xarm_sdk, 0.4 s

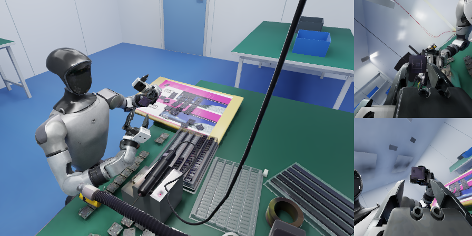R 192 99 275, -18 81 56, 53 56 -64, 54. L 180 153 299, 33 -91 24, -52 -38 -76, 36. Camera 641 -440 729, -39 72 -57, 88 47 0
right.set_servo_cartesian([192.3, 98.8, 275.1, -48.9, -32.3, -12.2])
right.set_gripper_position(563)
left.set_servo_cartesian([180.4, 152.7, 299.0, -72.7, -37.2, -171.0])
left.set_gripper_position(376)

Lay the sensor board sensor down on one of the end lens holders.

right.set_servo_cartesian([192.1, 98.8, 275.2, -49.0, -32.3, -12.2])
right.set_gripper_position(566)
left.set_servo_cartesian([178.8, 148.8, 300.7, -71.8, -36.5, -172.9])
left.set_gripper_position(267)
